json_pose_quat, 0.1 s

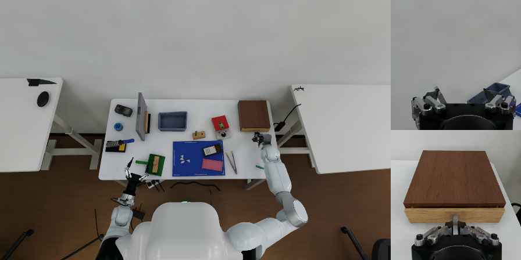R 643 -497 30, 74 -1 -67, -1 -100 0, 10. L 410 231 212, 96 -26 5, -22 -87 -45, 83. Camera 77 -47 1375, 40 -2 -91, -3 -100 2
{"right": {"position": [0.643, -0.497, 0.030], "rotation": [0.002, 0.914, -0.007, 0.405], "gripper": 0.010}, "left": {"position": [0.410, 0.231, 0.212], "rotation": [0.072, -0.644, 0.248, -0.720], "gripper": 0.083}}

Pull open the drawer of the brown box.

{"right": {"position": [0.601, -0.497, 0.030], "rotation": [0.001, 0.915, -0.004, 0.404], "gripper": 0.000}}
